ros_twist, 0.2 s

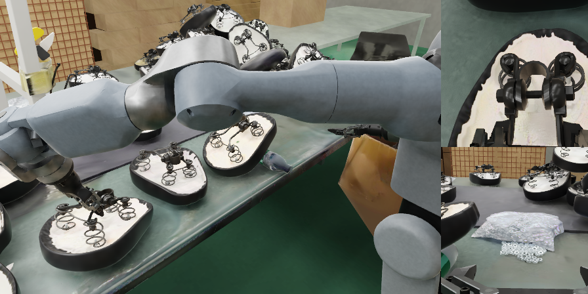R 427 -217 151, 96 13 -24, 14 -99 2, 103. L 527 611 125, 24 -34 -91, -93 -34 -12, 49. Camera -161 756 661, 69 -53 -49, -61 -79 1

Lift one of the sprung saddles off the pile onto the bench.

right_twist: {linear: {x: 0.000, y: 0.000, z: 0.000}, angular: {x: 0.00, y: 0.00, z: 0.00}}
right_gripper: {position: 0.103}
left_twist: {linear: {x: 0.001, y: 0.001, z: -0.026}, angular: {x: 0.00, y: 0.00, z: 0.00}}
left_gripper: {position: 0.011}
